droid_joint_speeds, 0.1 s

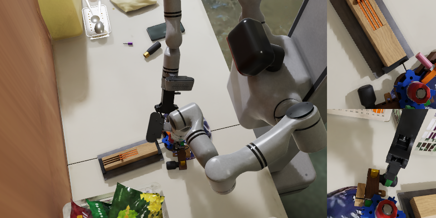R joints -111 -69 -5 -105 -11 9 73, 306 -40 110, 22 58 -78, 97 -7 22, 13. L joints -70 -84 144 93 97 70 126, 284 57 122, -1 -17 -99, -38 -91 16, 9. Camera 436 542 1385, -9 -44 -89, -98 21 0

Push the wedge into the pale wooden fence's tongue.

[0.00, 0.00, 0.00, 0.00, 0.00, 0.00, 0.00, 0.81, -0.25, -0.28, 0.15, -0.30, 0.09, 0.24, -0.75, 1.00]
